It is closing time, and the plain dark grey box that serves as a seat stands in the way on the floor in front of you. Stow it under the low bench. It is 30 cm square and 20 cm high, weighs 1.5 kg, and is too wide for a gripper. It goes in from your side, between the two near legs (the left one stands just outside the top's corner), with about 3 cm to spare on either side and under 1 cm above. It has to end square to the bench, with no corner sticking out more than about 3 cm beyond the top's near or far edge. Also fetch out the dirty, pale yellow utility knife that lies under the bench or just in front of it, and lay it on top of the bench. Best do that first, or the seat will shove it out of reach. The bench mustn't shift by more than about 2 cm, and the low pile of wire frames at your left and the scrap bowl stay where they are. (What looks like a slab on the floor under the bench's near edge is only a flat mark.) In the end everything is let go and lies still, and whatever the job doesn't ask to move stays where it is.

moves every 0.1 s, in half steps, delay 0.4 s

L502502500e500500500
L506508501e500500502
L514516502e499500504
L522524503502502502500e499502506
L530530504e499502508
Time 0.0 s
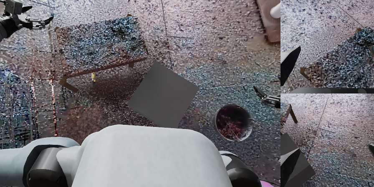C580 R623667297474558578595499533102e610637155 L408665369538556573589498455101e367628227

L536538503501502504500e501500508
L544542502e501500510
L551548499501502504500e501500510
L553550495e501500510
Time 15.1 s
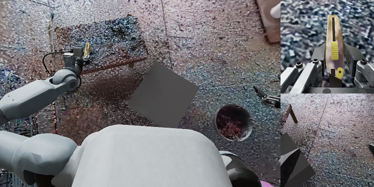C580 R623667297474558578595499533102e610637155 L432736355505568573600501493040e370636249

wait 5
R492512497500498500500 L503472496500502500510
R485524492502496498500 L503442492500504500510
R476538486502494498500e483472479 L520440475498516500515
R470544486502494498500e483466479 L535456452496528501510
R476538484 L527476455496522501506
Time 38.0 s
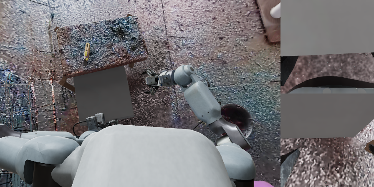C580 R507761316432574505486481597102e599692234 L459766261507595532597486520101e373649242

R550466501492512497500 L494496546512498502500
R550468501493512495500 L494496544510498501500
R548468505495514495500 L493496548512498502500
R544468502495514495500 L491496551514496502500
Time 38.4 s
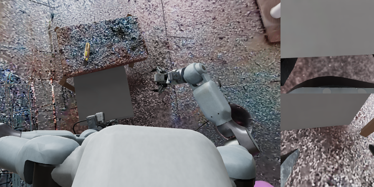C580 R519755318435576507494485599102e606689231 L459766262506595531597487520101e374649242

R542472500493512495500 L491494547512496502500
R540470502492512497500e535472499 L492494543510498501500
R538472503494512497500e536470499 L492496545512498502500
R538476503497510495500 L492496545512498502500
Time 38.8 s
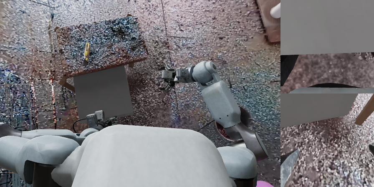C580 R529748319439578510503490599102e611685229 L458766266506594535597487520102e374650242

R528476500495510495500 L494496546512498502500
R530478500495510495500 L494494546510496501500
R524478499496508497500 L491494549512496502500
R524480501496508497500e524476501 L491494549512498502500
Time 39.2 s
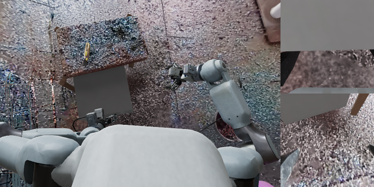C580 R538742319442580511512495599102e617680228 L458766270505592538597487520102e374650242

R520484499494506497500e524476503 L492494543512498502500
R520488501496506497500 L492494543512498502500
R512490498 L492494545512498502500
R510492497498504498500 L492494543510496501500
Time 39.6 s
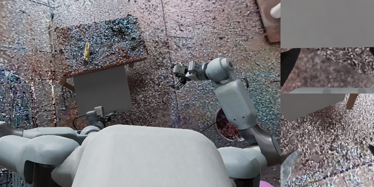C580 R544737320444582512519498598102e620677227 L457766274504591542597486520102e374651243

R507494497 L492494541510496501500
R503496496e514484504 L492494541510498501500
R504498499498502500500e515482506 L493494535508498501500
R506500499 L493494533508498501500
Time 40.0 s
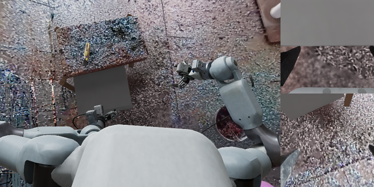C580 R547735320446583513523499597102e623674227 L456766276503590544597486520102e375651243

L493494533508498501500
R500500498 L493494537510498501500
L490494541510498501500
R500500498 L490494541510498501500
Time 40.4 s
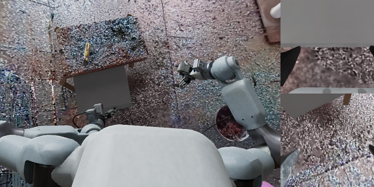C580 R548734320447584513524500597102e625672228 L456766279503589546597486521102e375652243

L493494533508498501500
Re508492503 L494494527506498501500
Re508492503 L494492525506498501500
L494492525506498501500
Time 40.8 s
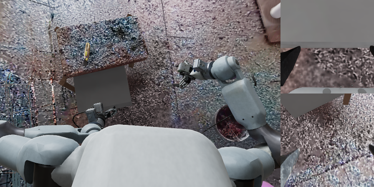C580 R548734320447584513524500597102e625672228 L456766281503588548597486520102e375652243

L494494525506498501500
L494494525506498501500
L494492525506498501500
L494492525506498501500
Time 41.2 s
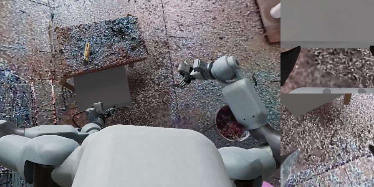C580 R548734320447584513524501597102e626671228 L456766281503588548597486520102e375652243

L494494525506498501500
L494494525506498501500
L494492525506498501500
L494492525506498501500
L494494525506498501500
L494494531508498501500
L493492535508498501500
L492492539510498501500
L492492541510498501500
L492494541510498501500
L492494541510498501500
L490494541510498501500
L490492543510498501500
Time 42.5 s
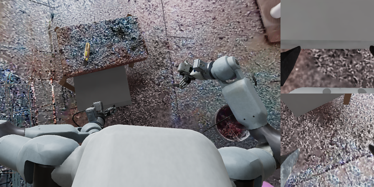C580 R548734320447584513524500597102e626671228 L455766283502587550597486520102e375652244

L490492543512496502500
L492492541510496501500
L493492537510498501500
L493492537510498501500
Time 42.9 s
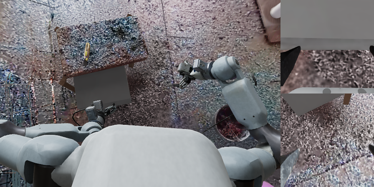C580 R548734320447584513524500597102e626671228 L454766286502585552597486520102e375653244

L492494541510498501500
L492494539510498501500
L490492541510496503500
L490492541510496503500
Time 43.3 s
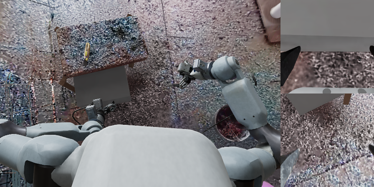C580 R548734320447584513524500597102e626671228 L454766289501583555597486520102e376653244

L490492541510498501500e501506492
L490492539510498501500e501504490
L491492537510498501500
L493494533508498501500
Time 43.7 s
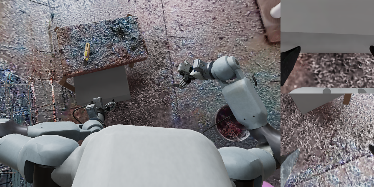C580 R548734320447584513524500597102e626671228 L454766292499582557597486521102e376654244

L491494535508498501500
L490492539510496501500
L490492541512496502500
L490490539510498501500
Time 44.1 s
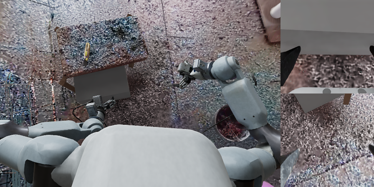C580 R548734320447584513524500597102e626671228 L453766295499580559597486520102e377655243

L489492537508498501500
L489492537510498501500
L488492539510498501500
L490492539510496501500
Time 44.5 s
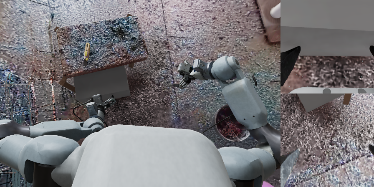C580 R548734320447584513524500597102e626671228 L453766298498578562597486521102e377656243

L491492537510496501500e503510490
L490490539510498503500e503508490
L489492535508498503500
L491492533508498501500
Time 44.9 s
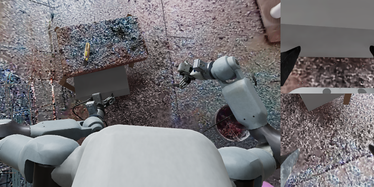C580 R548734320447584513524500597102e626671228 L452766301498577564597486520102e377657243

L491492535510498501500
L491492537510498501500
L491492535508496501500
L491490537508496501500
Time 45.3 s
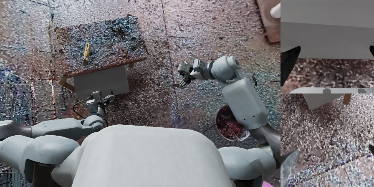C580 R548734320447584513524500597102e626671228 L451766304497575566597486521102e378658242

L488490539510498501500
L488490539510498501500e503508492
L489490535510498501500e503510490
L489492533508496501500
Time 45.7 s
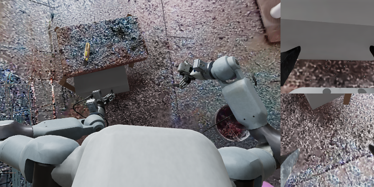C580 R548734320447584513524500597102e626671228 L451766307496573568597486521102e379659242

L492492531508496501500
L491492533508498501500
L489492535510498501500
L500500500500500500500
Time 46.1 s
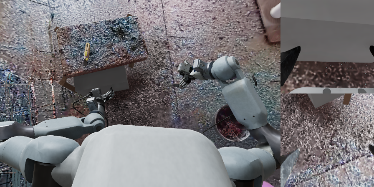C580 R548734320447584513524500597102e626671228 L450766311495570571597486520102e379660241

L500500500500500500500
L500500502
hold
L503500496
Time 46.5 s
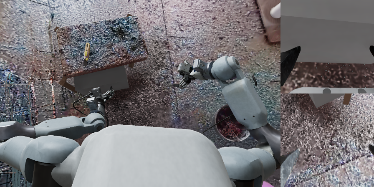C580 R548734320447584513524500597102e626671228 L450766311495569572597485521102e380661241

hold
hold
hold
hold
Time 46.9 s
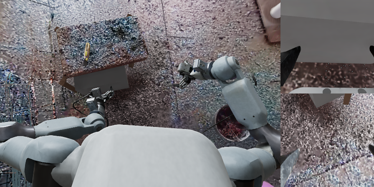C580 R548734320447584513524500597102e626671228 L450765311495569572597485520102e380661241

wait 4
L499500508504500501500
L496498516508498501500
L494500515
L491500519
L491496521
L490494525
L490492527e502504488
